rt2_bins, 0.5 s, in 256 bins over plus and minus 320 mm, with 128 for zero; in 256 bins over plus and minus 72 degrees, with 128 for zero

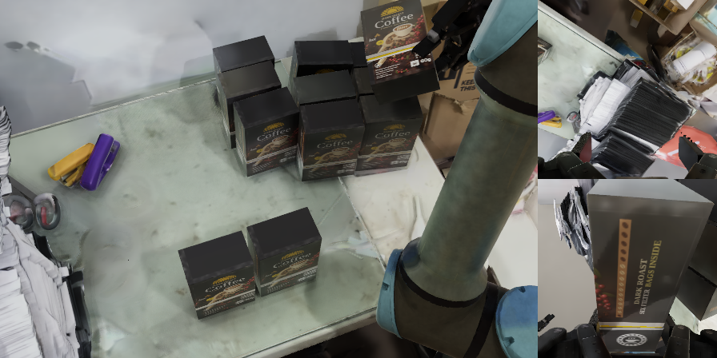R 330 -493 247, 27 89 -36, -28 -28 -92, 60. L 374 271 428, 51 0 -86, -1 100 -1, 88. Camera 137 195 1007, 30 -41 -86, -81 -59 0

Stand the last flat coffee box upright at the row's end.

0 101 182 134 107 96 164 82 128 128 128 128 128 128 0
